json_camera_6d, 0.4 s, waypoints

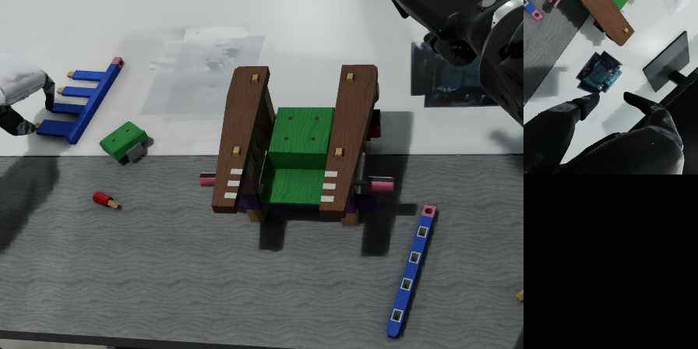R 142 -135 656, 12 6 99, -62 -77 12, 25, tips 3 89 173, 5 138 185, -7 91 119, -28 92 121, -46 95 119. L -312 -80 1009, 15 52 84, 47 -79 40, 32, tips 14 102 164, 16 158 170, 22 103 108, 41 105 108, 58 110 105. Camera 720, -19 -61 -77
{"right": {"position": [0.142, -0.135, 0.656], "rotation": [-0.776, 0.629, 0.053, -0.620, -0.775, 0.124], "gripper": 0.025, "thumb": [0.003, 0.089, 0.173], "index": [0.005, 0.138, 0.185], "middle": [-0.007, 0.091, 0.119], "ring": [-0.028, 0.092, 0.121], "little": [-0.046, 0.095, 0.119]}, "left": {"position": [-0.312, -0.080, 1.009], "rotation": [-0.869, -0.331, 0.367, 0.469, -0.785, 0.404], "gripper": 0.032, "thumb": [0.014, 0.102, 0.164], "index": [0.016, 0.158, 0.170], "middle": [0.022, 0.103, 0.108], "ring": [0.041, 0.105, 0.108], "little": [0.058, 0.110, 0.105]}}

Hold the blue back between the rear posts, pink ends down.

{"right": {"position": [0.142, -0.135, 0.656], "rotation": [-0.776, 0.628, 0.052, -0.619, -0.776, 0.124], "gripper": 0.031, "thumb": [0.003, 0.090, 0.173], "index": [0.005, 0.137, 0.185], "middle": [-0.007, 0.091, 0.119], "ring": [-0.028, 0.092, 0.121], "little": [-0.046, 0.095, 0.119]}, "left": {"position": [-0.317, -0.084, 1.041], "rotation": [-0.912, -0.106, 0.397, 0.324, -0.779, 0.536], "gripper": 0.036, "thumb": [0.014, 0.102, 0.164], "index": [0.016, 0.157, 0.170], "middle": [0.022, 0.103, 0.108], "ring": [0.041, 0.105, 0.108], "little": [0.058, 0.110, 0.105]}}
